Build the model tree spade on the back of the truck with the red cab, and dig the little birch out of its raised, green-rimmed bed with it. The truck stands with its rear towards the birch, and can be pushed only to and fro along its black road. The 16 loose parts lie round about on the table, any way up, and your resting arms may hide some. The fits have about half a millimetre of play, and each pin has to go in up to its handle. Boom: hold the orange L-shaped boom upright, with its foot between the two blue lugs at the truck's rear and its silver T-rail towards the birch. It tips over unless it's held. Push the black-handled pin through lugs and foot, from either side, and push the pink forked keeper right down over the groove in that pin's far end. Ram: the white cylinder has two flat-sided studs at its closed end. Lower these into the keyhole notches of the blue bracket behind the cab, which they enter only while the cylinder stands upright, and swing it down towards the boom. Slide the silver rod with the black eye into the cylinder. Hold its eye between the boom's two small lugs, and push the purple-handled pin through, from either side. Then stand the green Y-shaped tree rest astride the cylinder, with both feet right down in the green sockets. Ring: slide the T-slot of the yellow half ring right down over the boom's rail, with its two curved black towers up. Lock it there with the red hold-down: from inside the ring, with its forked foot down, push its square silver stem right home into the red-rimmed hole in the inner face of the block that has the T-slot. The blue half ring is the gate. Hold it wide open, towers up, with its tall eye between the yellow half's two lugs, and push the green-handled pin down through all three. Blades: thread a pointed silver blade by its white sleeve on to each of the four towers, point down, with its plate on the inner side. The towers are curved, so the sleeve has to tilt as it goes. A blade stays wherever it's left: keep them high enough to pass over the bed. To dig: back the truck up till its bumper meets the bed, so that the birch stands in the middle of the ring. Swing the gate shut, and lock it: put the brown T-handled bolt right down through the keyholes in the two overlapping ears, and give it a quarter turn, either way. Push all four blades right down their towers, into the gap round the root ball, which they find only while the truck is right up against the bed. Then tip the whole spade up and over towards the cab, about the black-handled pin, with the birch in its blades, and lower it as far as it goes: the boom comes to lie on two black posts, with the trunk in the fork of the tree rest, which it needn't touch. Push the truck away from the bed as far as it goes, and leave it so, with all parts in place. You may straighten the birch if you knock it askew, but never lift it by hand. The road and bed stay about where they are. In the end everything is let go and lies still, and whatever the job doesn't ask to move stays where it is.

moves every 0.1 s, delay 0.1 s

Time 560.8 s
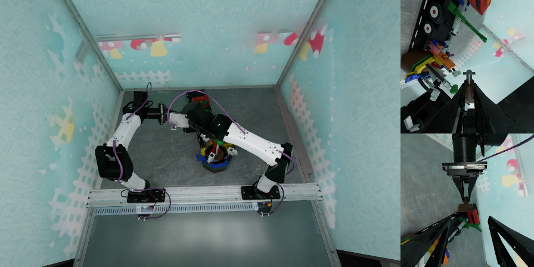C562 R479665362451559565510430571062 L470679374593531519510428568014

R489527515
R488528513
R488528511498498498500
R490524509498498498500
R491524508498498498500
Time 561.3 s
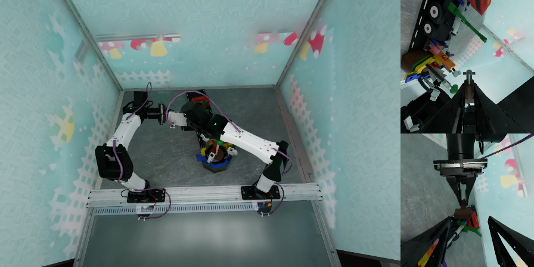C562 R477668367451556567512429569062 L470679374593531519510428568014

R491523508497499498500
R491524508497499498500
R491525509497499497500
R491524509497499498500
R493520508497499498500
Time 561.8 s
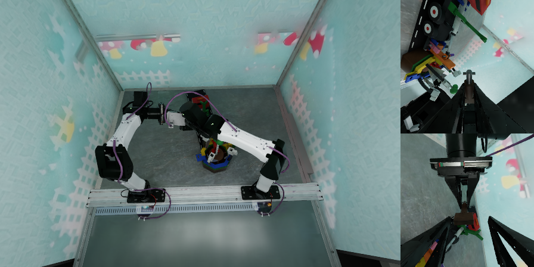C562 R475671369451556567512428569062 L470679374593531519510428568014

R494517506497498499500
R495515504497498499500
R495514503497498499500
R496514503497498498500
R496515503497499498500
